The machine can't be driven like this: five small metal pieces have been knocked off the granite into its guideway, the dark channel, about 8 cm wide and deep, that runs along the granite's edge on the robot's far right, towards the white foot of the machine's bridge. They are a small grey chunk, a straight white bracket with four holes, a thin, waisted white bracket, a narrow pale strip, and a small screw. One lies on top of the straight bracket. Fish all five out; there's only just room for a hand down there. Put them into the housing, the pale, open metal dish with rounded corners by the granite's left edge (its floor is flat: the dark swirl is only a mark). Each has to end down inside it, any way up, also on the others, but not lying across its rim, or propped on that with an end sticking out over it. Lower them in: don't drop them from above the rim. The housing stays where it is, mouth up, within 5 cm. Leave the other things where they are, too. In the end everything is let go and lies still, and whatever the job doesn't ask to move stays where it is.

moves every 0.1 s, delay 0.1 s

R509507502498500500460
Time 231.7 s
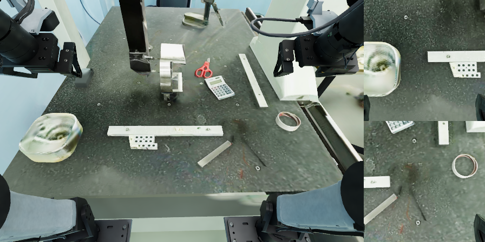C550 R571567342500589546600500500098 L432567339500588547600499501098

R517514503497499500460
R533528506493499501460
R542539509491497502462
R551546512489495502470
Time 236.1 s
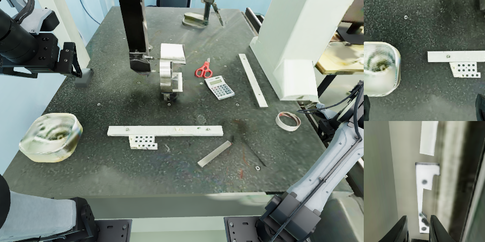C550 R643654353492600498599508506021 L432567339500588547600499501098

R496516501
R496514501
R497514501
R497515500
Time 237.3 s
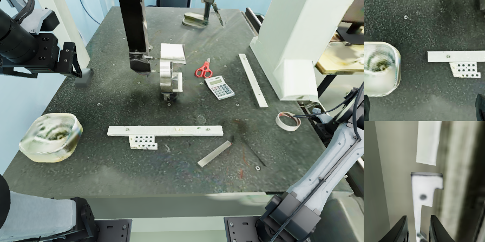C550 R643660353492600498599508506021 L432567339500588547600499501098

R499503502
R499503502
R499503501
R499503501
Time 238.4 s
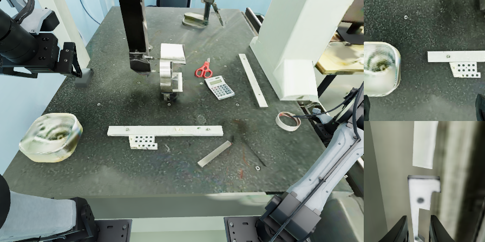C550 R643661354493600499600507506021 L432567339500588547600499501098

R498502499499500500486
R497502499499500501494
R497502498
R497502498
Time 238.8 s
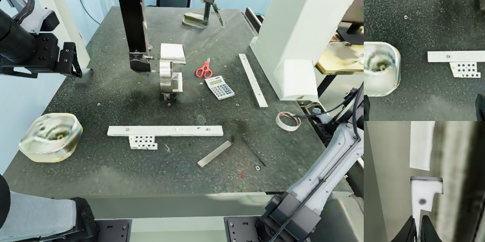C550 R643661354494600499600507506008 L432567339500588547600499501098

R497502498
R497490498499499501493
R498479498499499501493
R499459499499499501494
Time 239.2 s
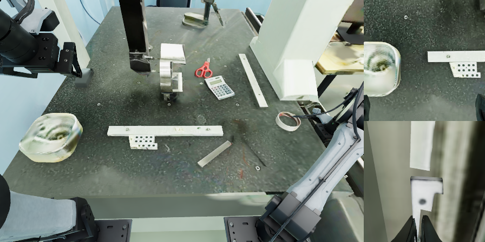C550 R643661354493600499600507506007 L432567339500588547600499501098

R500440499
R500418501
R496403500503500497494
R473404493503500496494
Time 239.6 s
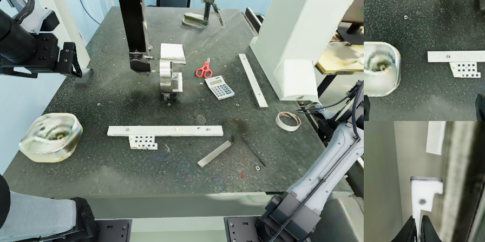C550 R641652353489599495599511506007 L432567339500588547600499501098

R454411488504501495494
R435434482503501496494
R430456482504501496494
R432474484505503495494
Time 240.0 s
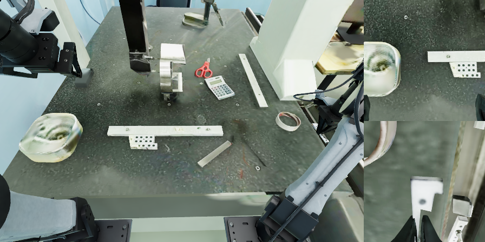C550 R623632347488599493599512507007 L432567339500588547600499501098

R436482487507504494494
R438481491509505493494
R439480494510505493494
R437481495511505494494
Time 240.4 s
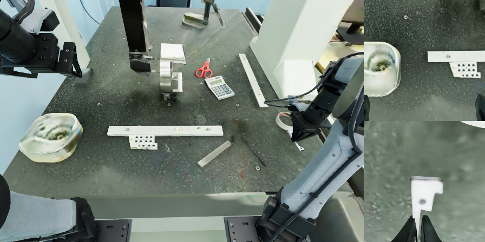C550 R597631338488599488599513508007 L432567339500588547600499501098

R436483494510506495494
R434485492509507496494
R433485492509507497494
R431486492509508497494
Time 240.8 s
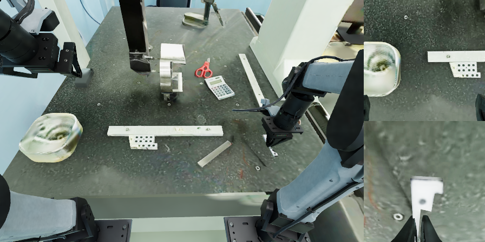C550 R572630332492599490599509510007 L432567339500588547600499501098

R430487491509509498494
R429488491509510499494
R429488490508511500494
R428489491508512501494
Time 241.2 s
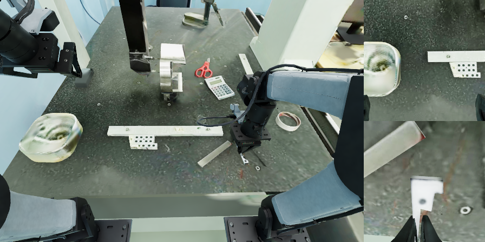C550 R548629325495599490599506513007 L432567339500588547600499501098

R426489492508512502494
R428493493508513502494
R429496495508513503494
R438503502508513504494
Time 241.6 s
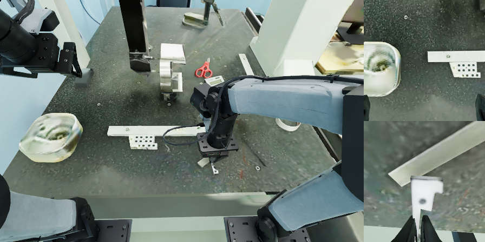C550 R524630316498600491599503512007 L432567339500588547600499501098

R446507507509511505494
R462511512508510506494
R473512516509508506494
R481510518509506506494
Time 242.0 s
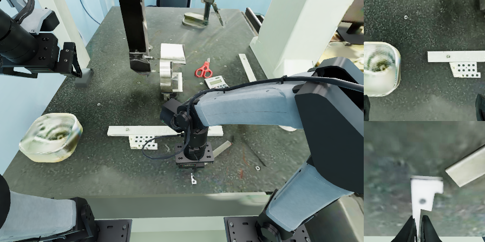C550 R511637313499600491600501506007 L432567339500588547600499501098

R487509516508504506494
R490503515507502505494
R491497514507501505494
R491493514507501504494
